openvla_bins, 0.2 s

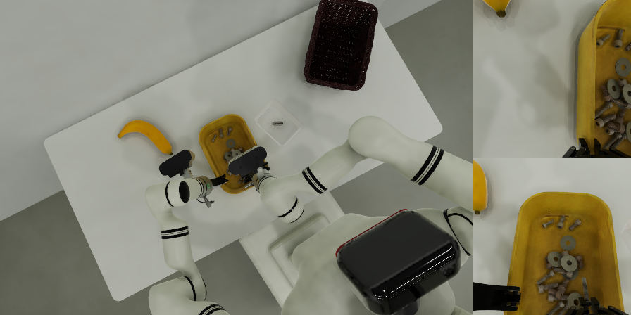R 48 34 933, -16 -20 97, 87 -49 4, 9. L -52 81 954, 28 1 96, 85 -47 -25, 9. Camera 1007, 0 -10 -99

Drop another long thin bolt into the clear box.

130 131 121 128 128 128 4 128 128 128 128 128 128 21
